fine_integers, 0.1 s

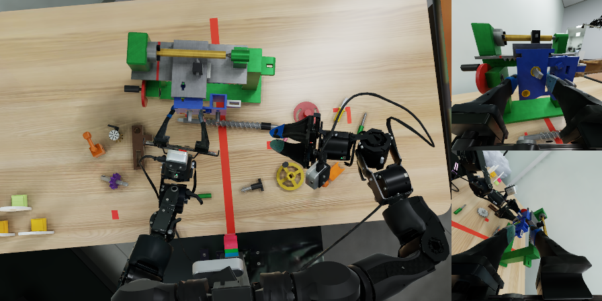R 288 -104 281, 21 97 -14, 56 0 83, 26. L 375 67 189, 93 -25 27, -25 -97 -3, 51. Camera 175 0 1470, 8 -1 -100, -9 -100 0
28841,-10355,28139,-8451,-20364,-18840,2575,37477,6688,18855,17793,-2671,23466,5134

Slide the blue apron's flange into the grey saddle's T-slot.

28838,-10352,28153,-8458,-20372,-18826,2713,38281,6585,18883,17921,-2610,23467,1095
